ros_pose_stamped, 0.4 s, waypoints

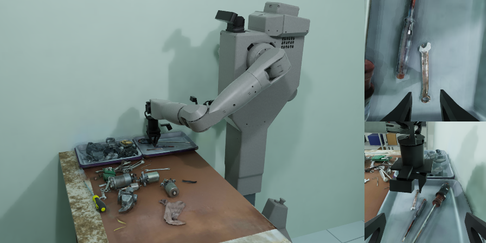R 280 -242 162, 98 2 -21, 2 -100 0, 89. L 465 -205 48, 0 1 -100, 11 99 0, 31. Camera 976 1631 868, -33 -88 -34, -94 35 0
right_pose: {position: {x: 0.2797, y: -0.2417, z: 0.1617}, orientation: {x: -0.779, y: -0.007, z: -0.627, w: 0.005}}
right_gripper: {position: 0.0891}
left_pose: {position: {x: 0.4650, y: -0.2052, z: 0.0477}, orientation: {x: -0.054, y: -0.999, z: -0.002, w: 0.002}}
left_gripper: {position: 0.0311}

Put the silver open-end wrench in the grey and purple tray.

right_pose: {position: {x: 0.2797, y: -0.2416, z: 0.1616}, orientation: {x: -0.779, y: -0.007, z: -0.627, w: 0.006}}
left_pose: {position: {x: 0.4825, y: -0.1519, z: 0.0725}, orientation: {x: -0.054, y: -0.999, z: 0.002, w: -0.004}}
left_gripper: {position: 0.0319}
